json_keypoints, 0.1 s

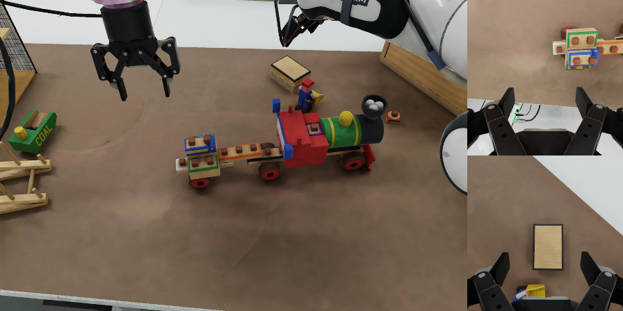R 800 -68 154, 31 32 -90, 69 -72 -2, 86. L 475 223 243, -25 -6 -97, 14 -99 2, 78. Camera -7 -2 703, 61 9 -79, 9 -100 -4
{"right": {"points": [763.1, -106.1, 261.6, 763.2, -30.0, 154.8, 836.7, -106.1, 153.1]}, "left": {"points": [505.9, 230.3, 359.2, 482.4, 174.6, 244.5, 468.5, 271.4, 242.1]}}

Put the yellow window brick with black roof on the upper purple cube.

{"right": {"points": [771.9, -99.7, 213.7, 776.7, -22.5, 107.8, 849.2, -99.8, 107.7]}, "left": {"points": [491.0, 277.6, 361.4, 478.4, 224.7, 243.8, 469.7, 322.0, 241.6]}}
